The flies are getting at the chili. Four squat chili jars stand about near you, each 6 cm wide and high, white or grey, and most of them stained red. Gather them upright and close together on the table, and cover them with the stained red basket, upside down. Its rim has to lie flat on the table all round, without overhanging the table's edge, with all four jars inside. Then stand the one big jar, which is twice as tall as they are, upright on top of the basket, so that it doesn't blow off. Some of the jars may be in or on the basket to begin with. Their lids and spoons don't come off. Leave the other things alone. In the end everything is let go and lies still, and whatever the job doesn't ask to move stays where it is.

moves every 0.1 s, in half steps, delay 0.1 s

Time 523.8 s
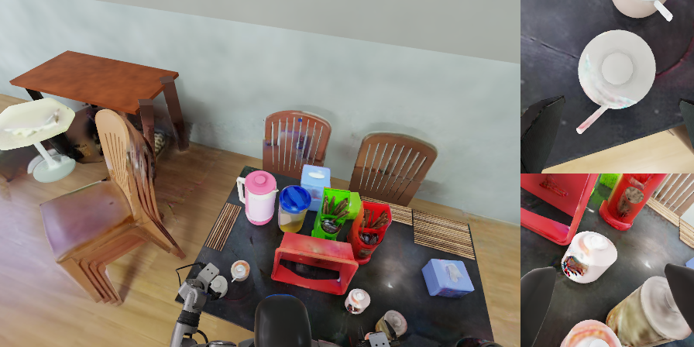C548 R599751311503531595593464508080e584701245 L460766345529588537579501438082e448731288

R532574399482538558500
R525562411487532546500
R519548425488526534500
R510528450490516519500
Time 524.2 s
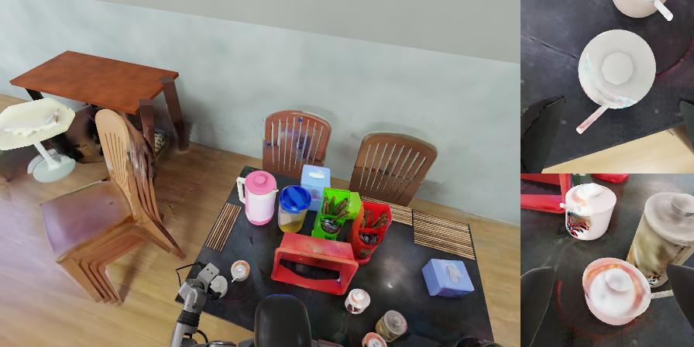C548 R603761298510539592600494492081e582705244 L460766345529588537579501438082e448731288

R507516468492508509500
R503508477494504504500
R502506479493504501500
R502506479493504501500
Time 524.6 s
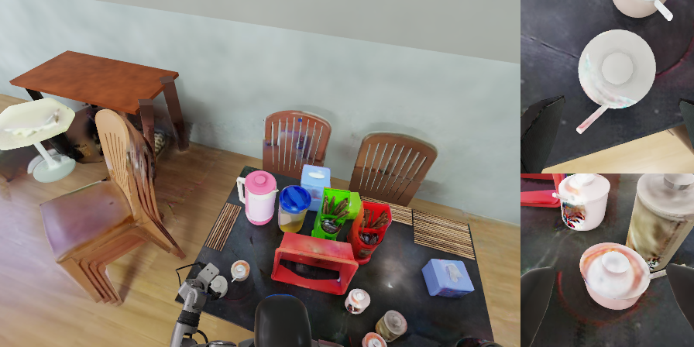C548 R604763296511540591599500488081e581707243 L460766345529588537579500438082e448731288

R502506479493504501500
R501506487
R502504490
R501502492
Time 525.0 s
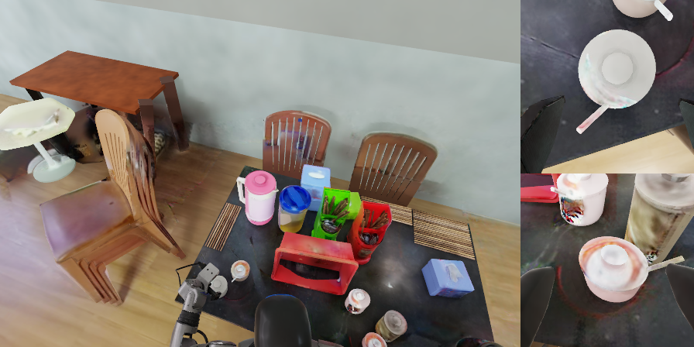C548 R604764294511542590599501487081e581706243 L460766345529588537579500438082e448731288

R500500496
R501500498
hold
hold
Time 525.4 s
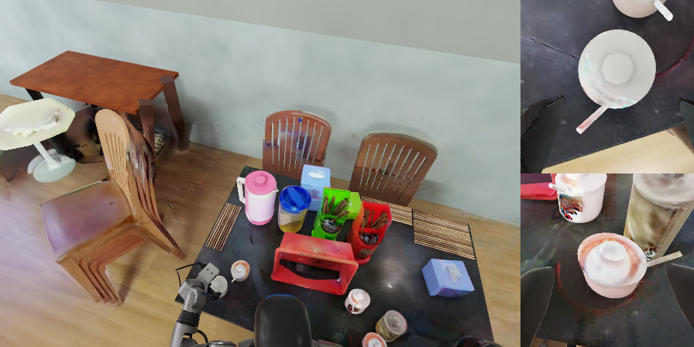C548 R604764293512543589599500487081e581706243 L460766345529588537579501438082e448731288

hold
R503522512
R509544525
R509558534
R507560534
R505560535496498498494
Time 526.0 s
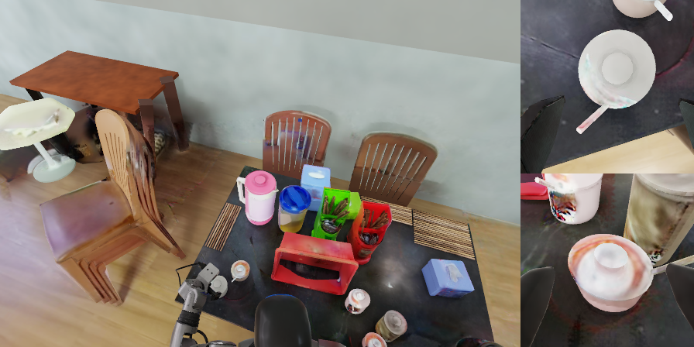C548 R606771299513541590599501485081e581714246 L460766345529588537579501438082e448731288

R506556533496498498494
R502538520496498498492
R501518507496498500488
R497506501498498499488
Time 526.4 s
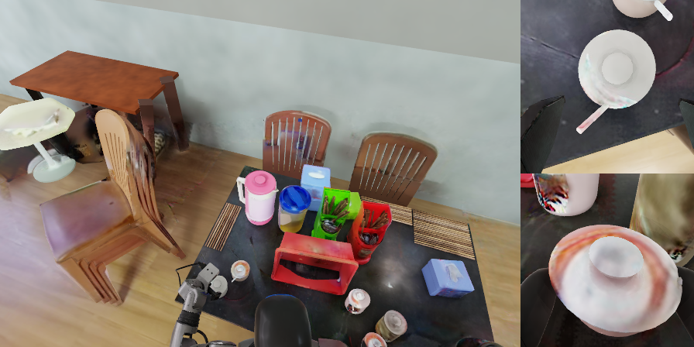C548 R607779304514542590599501485071e581722251 L460766345529588537579501438082e448731288

R498502504498498499488
R498498504501496498488
R498498506500496500488
R498498506501496498488
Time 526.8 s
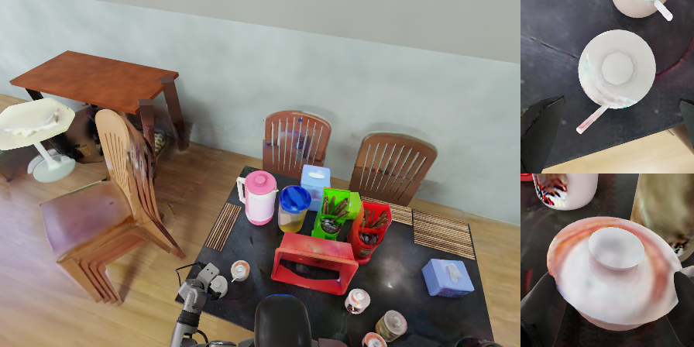C548 R607780303513543589599501485059e580722251 L460766345529588537579501438082e448731288

R500498504501498498494
R500498504501498498494
R501458503500500500494
R501418503500500500504
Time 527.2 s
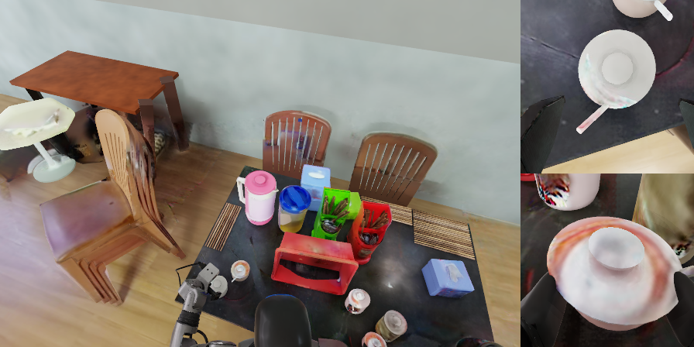C548 R607779303512544589599500486058e581721250 L460766345529588537579501438082e448731288

R496428509
R496462520510502502500
R501488513508502501500
R507494505
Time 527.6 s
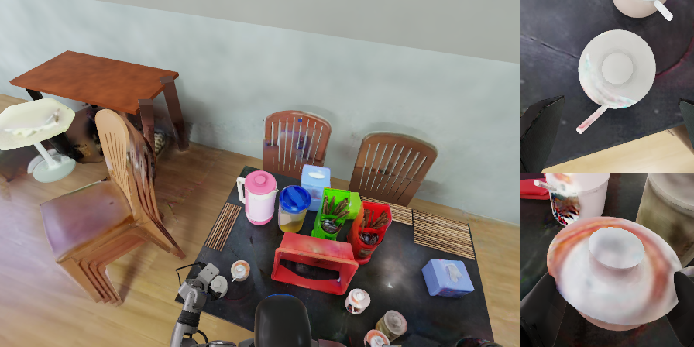C548 R606770304510545589599501488058e583712247 L460766345529588537579501438082e448731288

R506494502
R506494502
R504496502
hold
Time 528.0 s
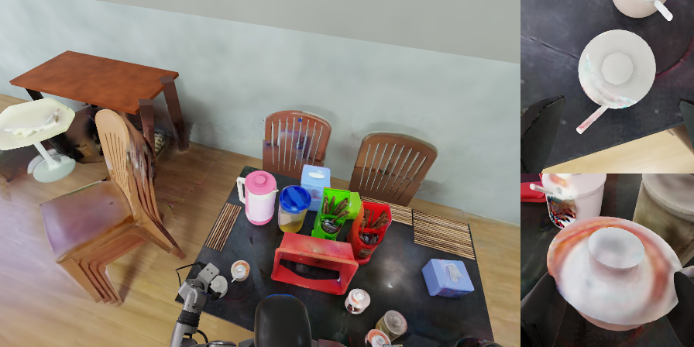C548 R607770304512544589599500487058e583712247 L460766345529588537579501438082e448731288

hold
hold
hold
R471502518500490500500
R441502536499480502500
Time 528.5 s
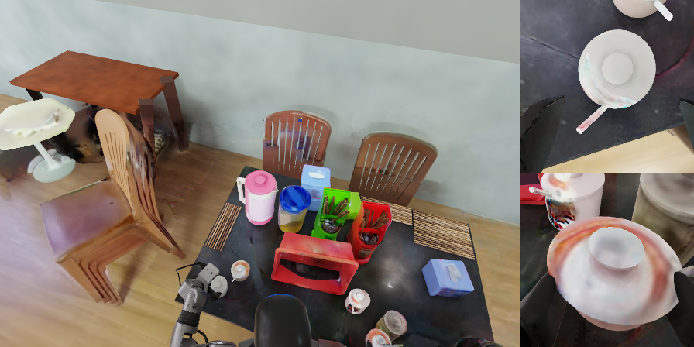C548 R607770304512543590599501487058e583712248 L460766345529588537579501438082e448731288

R402506556499466502500
R386508564499458502500
R376508567501454503500
R373508563499454502500
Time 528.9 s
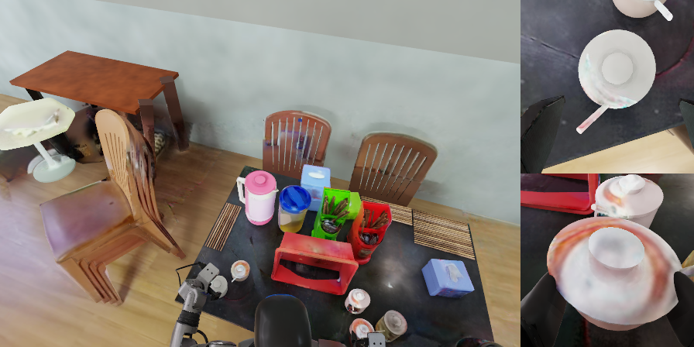C548 R592770314495542591600502505058e585713250 L460766345529588537579501438082e448731288

R370506560499456502500
R367504556499456502500
R365502551500456500500
R364502548500456500500
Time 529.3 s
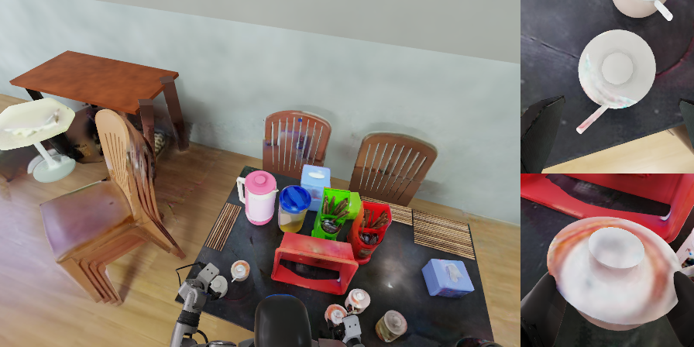C548 R571770326472540587596503529058e587718256 L460766345529588537579501438082e448731288

R364502544498458499500
R365502540498458499500
R363502535500460500500
R363502531501460498500
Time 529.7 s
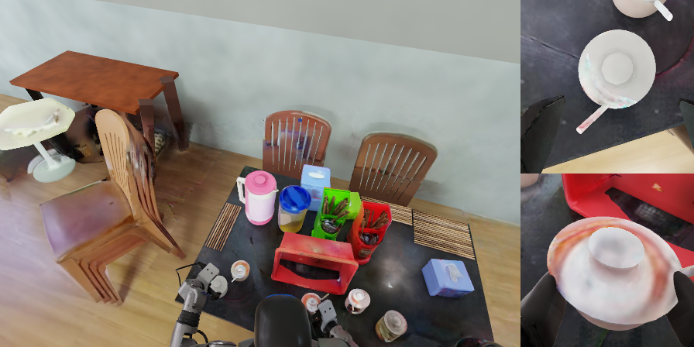C548 R552770334455540580587503548058e587724264 L460766345529588537579501438082e448731288

R360498527501460498500
R361494525501458498500
R362492522501458498500
R364492518500458496500
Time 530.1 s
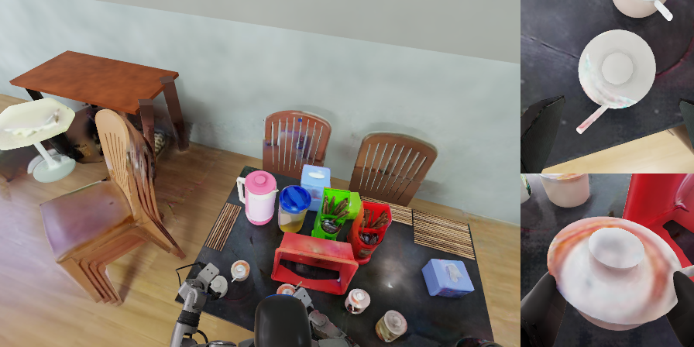C548 R526769342436538567573502568058e580735278 L460766345529588537579501438082e448731288

R365494516499460493500
R366492514501460494500
R367502511499458491500
R370510510498456488500
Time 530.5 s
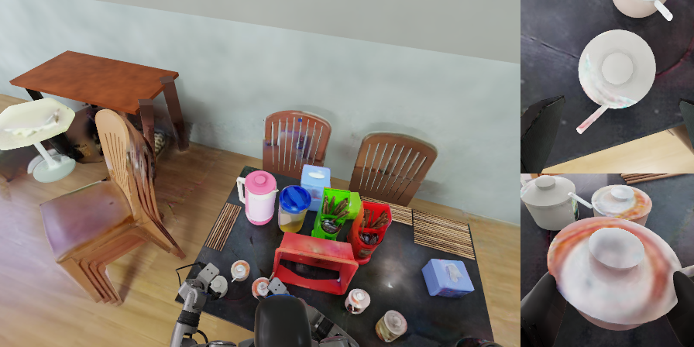C548 R502768347423540551556502583058e570740293 L460766345529588537579501438082e448731288

R408524506500466489500
R447534501501480492500
R478536499504490495500
R481526503507492499500
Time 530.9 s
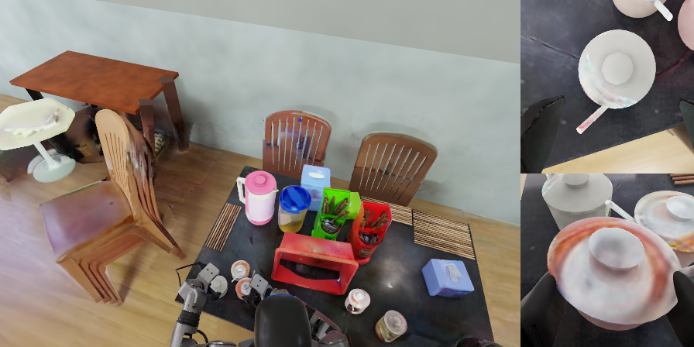C548 R489774347419546536542504590058e559740302 L460766345529588537579501438082e448731288

R483516504510494502500
R483510504510494502500
R485496504508494501500
R487494501505494498500
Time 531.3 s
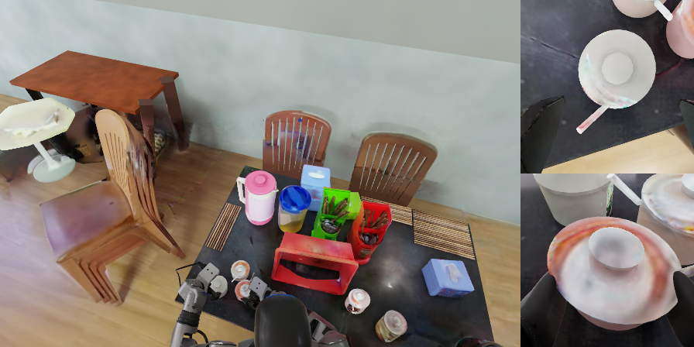C548 R488779348418544537542503591058e556741302 L460766345529588537579501438082e448731288

R489494500503494497500
R489494500503494497500
R489494500505494498500
R491494501503494497500
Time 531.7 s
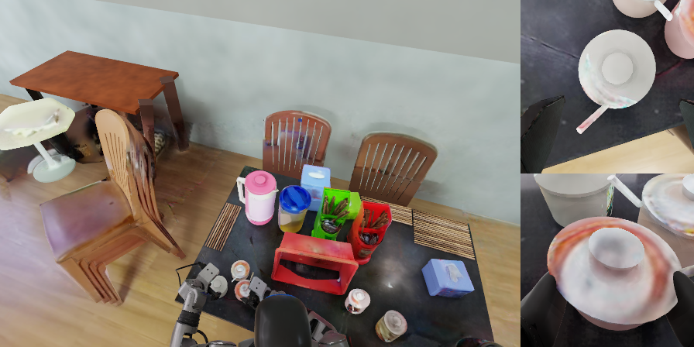C548 R487779348418544536541502591058e556741302 L460766345529588537579501438082e448731288

R492494499
R494494499
R496494500
R496494500
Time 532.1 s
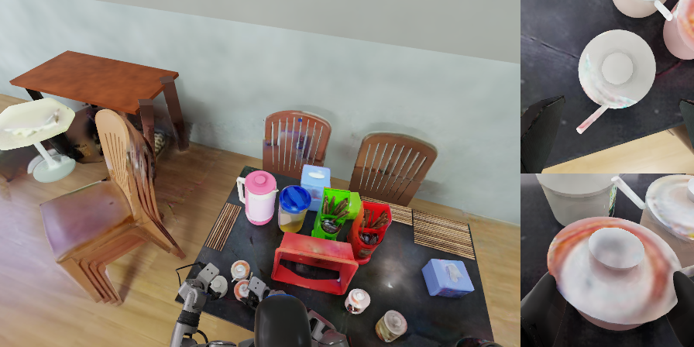C548 R487779348418545535540501592058e555741303 L460766345529588537579501438082e448731288

R496494500
R497494501
R497494501
R497494501
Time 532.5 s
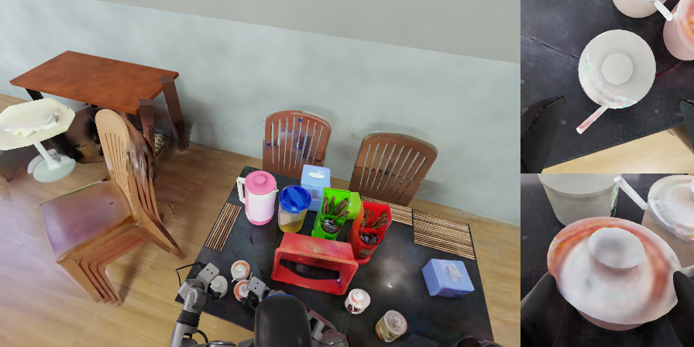C548 R487779347418545535539501592058e555741303 L460766345529588537579501438082e448731288

R499496502
hold
hold
hold
R499498502502502501518
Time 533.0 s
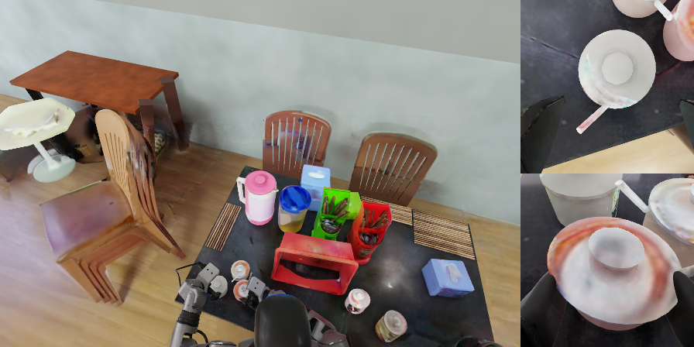C548 R486779347417545534539501592058e555741303 L460766345529588537579501438082e448731288

R499498502502502501518
R502504501500500500511
R504506500
R504506500
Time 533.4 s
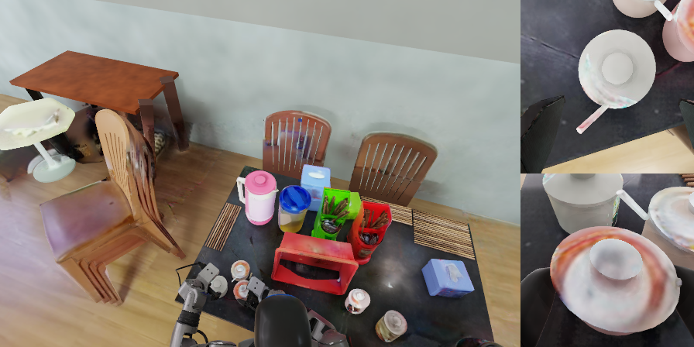C548 R486778348417543535539500592075e555741303 L460766345529588537579501438082e448731288

R503504499
R510484496 L504520506507500494500
R517462492 L507540514515500491500
R523430486 L511552520513498490500
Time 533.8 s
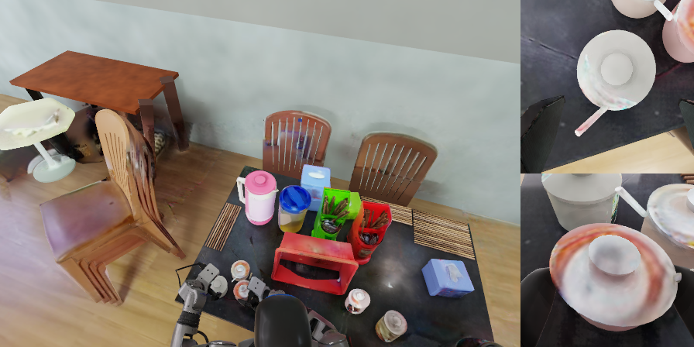C548 R487777347417544535539500592075e557741302 L460768345530587539579501438082e449732287

R527410483 L513550525509500495500
R564418488501520509500 L518552525503500497494
R601436493500540515500 L522552525501502498494
R626458500502550516500 L515536515500502500488
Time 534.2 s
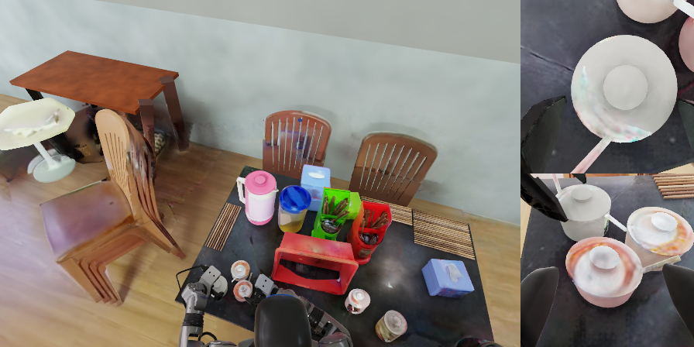C548 R496765345419543540545501589075e566739298 L462777349532584544579501439078e453736287

R631464508506552516500 L508518506500502500488
R636476508506550511500 L506506502500502500488
R638480507505550509500 L508502501500502500488
R641484501505550504500 L506502501500502500488
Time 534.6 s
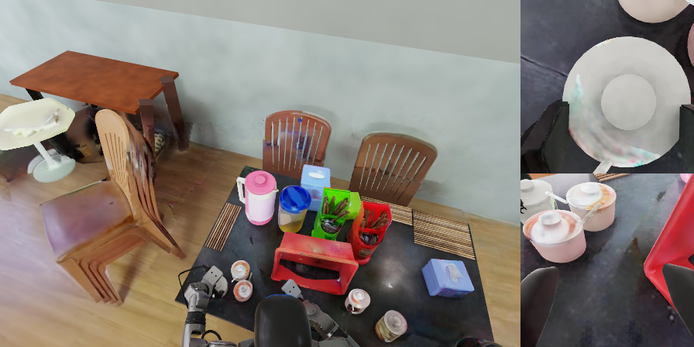C548 R521763344434539564571504571075e578737280 L463780350532584543579501439062e455737289

R642486498504550502500 L507500503501502498488
R645488492503550499505 L506500502501502498488
R646490489503548499505 L504500502500502500494
R647490482501548498500 L504500500500500500494
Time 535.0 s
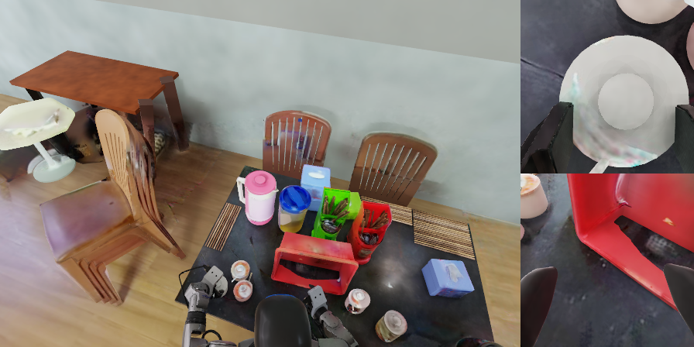C548 R546763342456539581589505546078e582731266 L463780350533584543579501439058e455737289

R648492479502548496500 L503500499500500500494
R649496472498550495500 L500500500500500500504
R649498468498550495500
R650506460495550496500
